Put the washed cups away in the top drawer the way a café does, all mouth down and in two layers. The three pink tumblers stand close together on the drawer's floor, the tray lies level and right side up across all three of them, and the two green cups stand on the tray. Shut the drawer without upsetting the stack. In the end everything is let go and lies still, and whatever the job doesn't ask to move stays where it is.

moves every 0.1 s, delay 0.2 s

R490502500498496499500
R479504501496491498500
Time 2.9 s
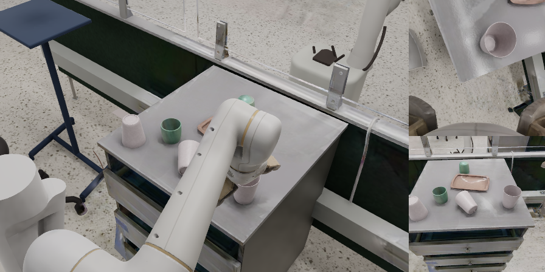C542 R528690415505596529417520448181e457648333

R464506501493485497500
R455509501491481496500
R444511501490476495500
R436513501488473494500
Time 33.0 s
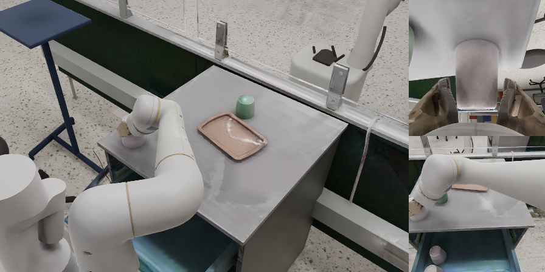C542 R443716500460571558582500557073e470649367

R500500501501500500460
R500500500500500500460
R500500500500500500460
R500488500
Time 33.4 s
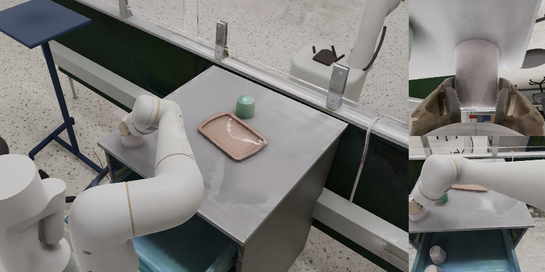C542 R443716500460571558582500557063e470649367

R500476500
R501468500
R501466500
R500479500
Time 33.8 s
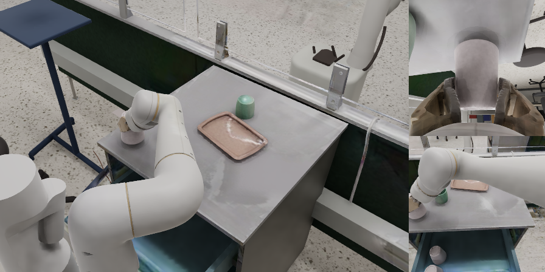C542 R443710500460571558582500557063e470648366

R499492500
hold
hold
R491501489498497504490
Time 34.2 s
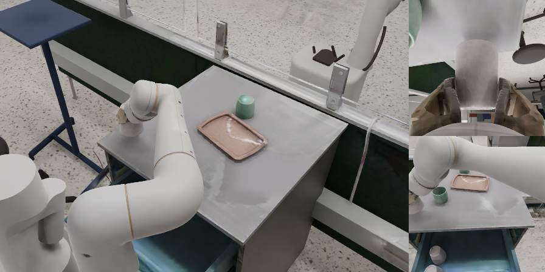C542 R443704501460571558582500557063e470648366

R482503478497493508490
R475507466496490511490
R470509458496488512490
R473510454497490511490
R477511453498491510490
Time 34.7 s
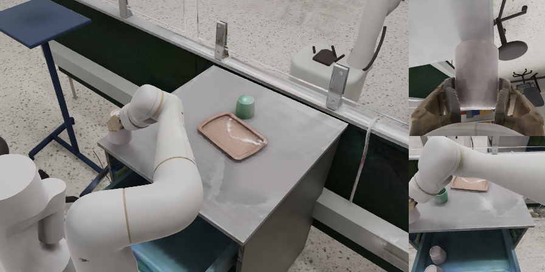C542 R434705490445567549574513566063e469648362

R486519456499494507490
R493528460500497504490
R503542464502500501490
R509553467502502499490
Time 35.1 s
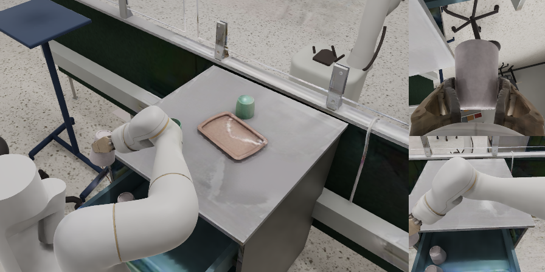C542 R426712472431560540563523574063e467648353

R516560471501504495490
R520561474502505493490
R524559477502507490490
R528559479501508487490
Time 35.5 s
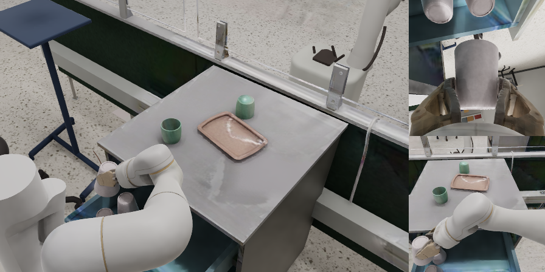C542 R429731461433560543565519574063e464648347

R524554483502507487490
R521551486501506489490
R513548491500504494490
R506546495499502498490
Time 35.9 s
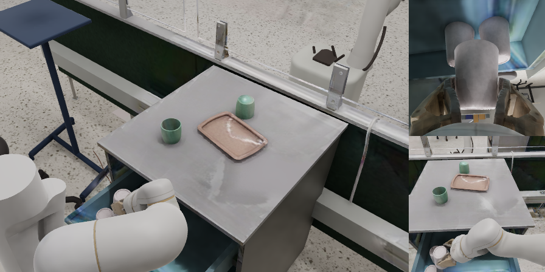C542 R440756453450569553574503567063e462648346

R503541496
R502535497
R501525499
R501518499
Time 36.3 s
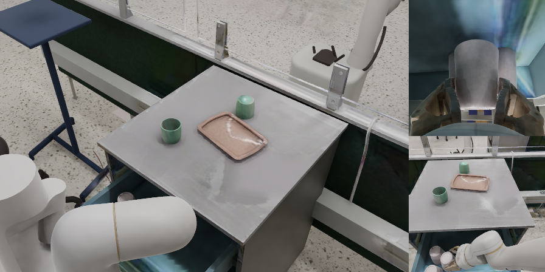C542 R442771451454571554575499566062e466649355

R501509500500501500514
R501504500500501500514
R501501500500501500512
hold
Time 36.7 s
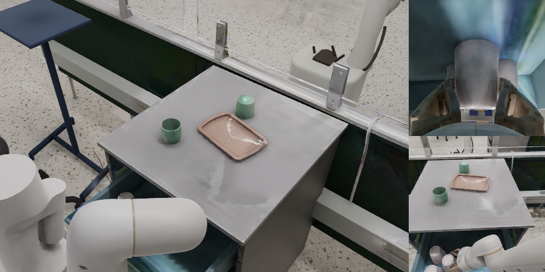C542 R442779451454571554576500565063e472652359

hold
hold
hold
hold
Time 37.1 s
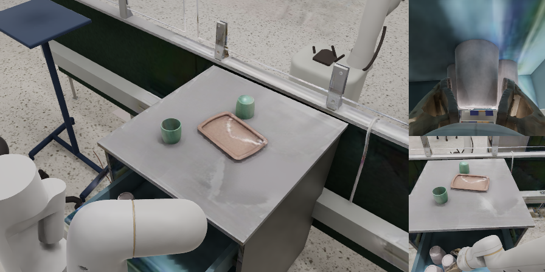C542 R442779451454571554576500565075e472652359

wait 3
R500489500
R500479500
R499467500
R499461501
R500453499504503501495
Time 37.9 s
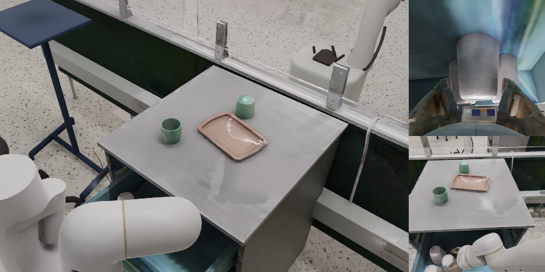C542 R442774451455571554577501563075e468650355

R501449497506508503495
R506439492508514506490
R509431489509518507492
R514431491510521508490
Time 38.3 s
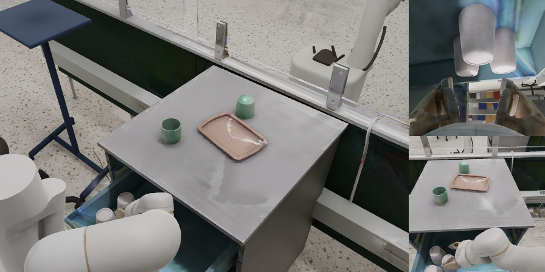C542 R443756450457567561583502556069e456648339

R516433495510522508494
R526443506508525508491
R537451516507527507493
R547464527505529508491
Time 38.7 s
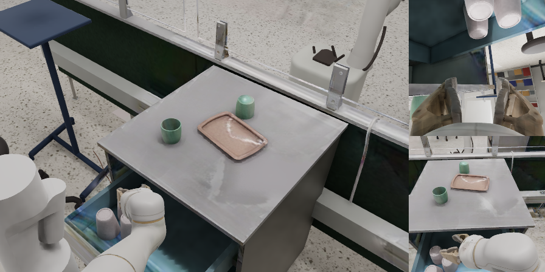C542 R450730449472554579596509528058e438651316

R554473534504530508494
R555485539502528508493
R556492541501527507500
R555498540500526509494
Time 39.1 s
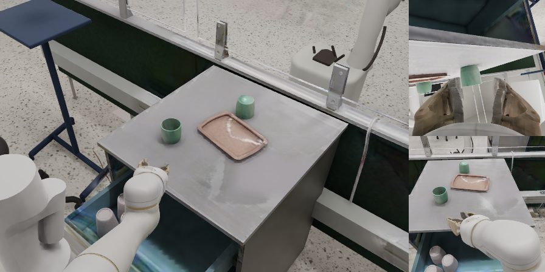C542 R469714461503546589597518487047e434649318

R550501540500525510500
R543501539501525510493
R536501537502524511495
R529501532502525514500
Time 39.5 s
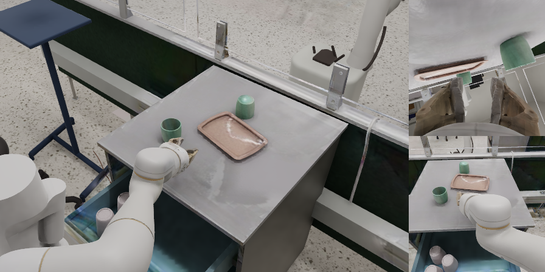C542 R493711477533547582581530450040e448647333

R524502528503527516500
R510502521504528518500
R500504514505528520500
R494504510505530525500
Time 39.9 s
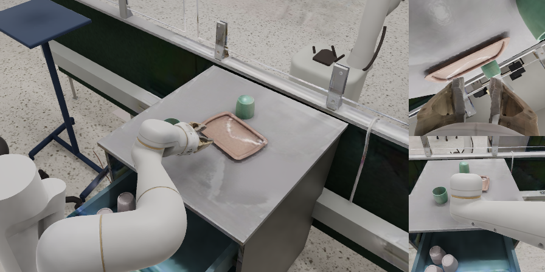C542 R506710488554553566547546425037e463649350

R494505507505533529500
R500506508504532530500
R507508509502529531500
R512510509500526530500
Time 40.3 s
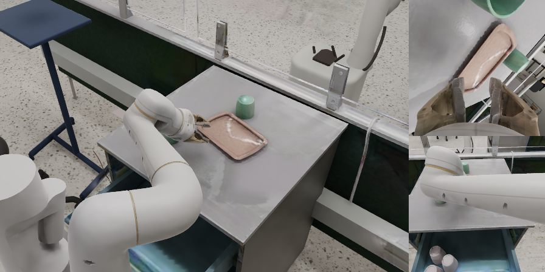C542 R506711491556571543488558420037e472652366

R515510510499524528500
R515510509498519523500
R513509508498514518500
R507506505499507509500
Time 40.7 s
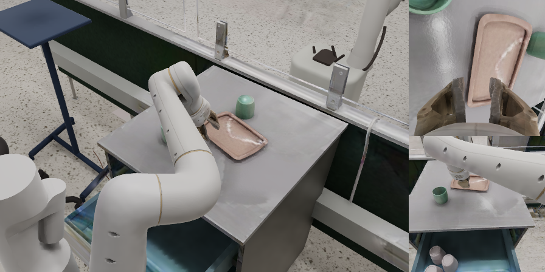C542 R511714493535590525438542434037e480657380

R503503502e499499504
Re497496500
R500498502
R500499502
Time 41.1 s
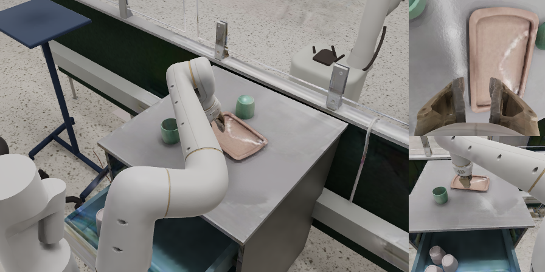C542 R513716494526594520428533439037e483660386

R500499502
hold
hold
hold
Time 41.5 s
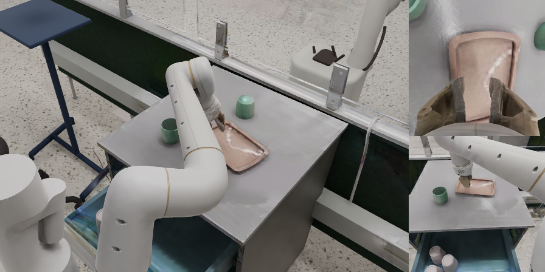C542 R513716495526594521428533439037e483660386

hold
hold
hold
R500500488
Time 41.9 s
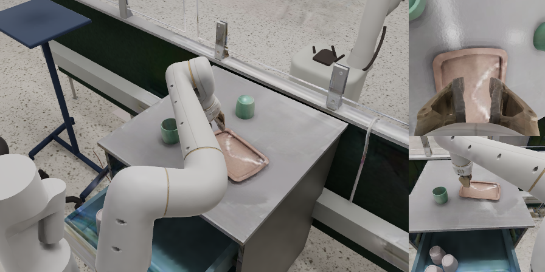C542 R513716495526594521428534439037e483659386

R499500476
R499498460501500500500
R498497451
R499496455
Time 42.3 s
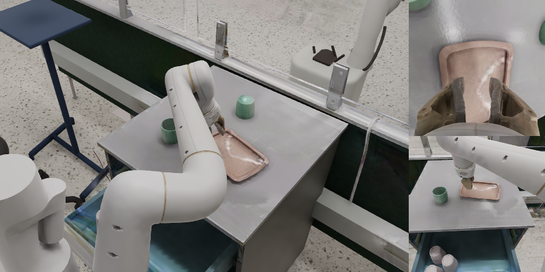C542 R513716489526594521428533439037e481658380

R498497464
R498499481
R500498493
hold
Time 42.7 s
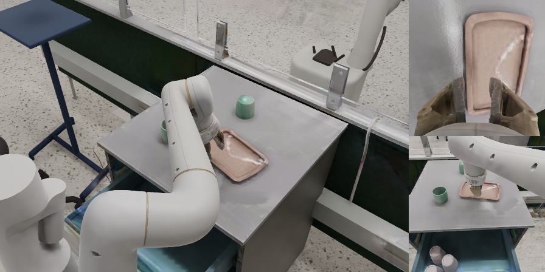C542 R512716473526594522428534439037e476654365

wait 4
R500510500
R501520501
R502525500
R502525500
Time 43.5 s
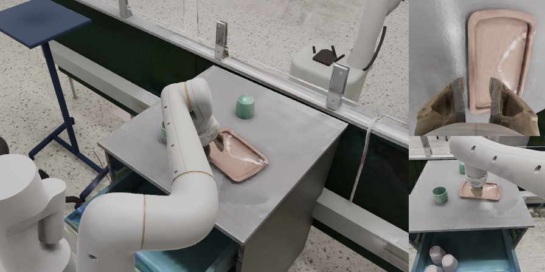C542 R512718473526594522428534439037e476654363

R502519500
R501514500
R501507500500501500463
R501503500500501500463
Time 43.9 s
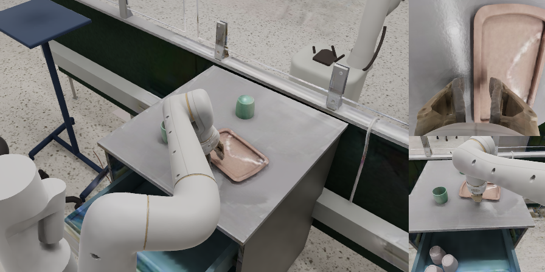C542 R512726473526594522428534439037e477654364

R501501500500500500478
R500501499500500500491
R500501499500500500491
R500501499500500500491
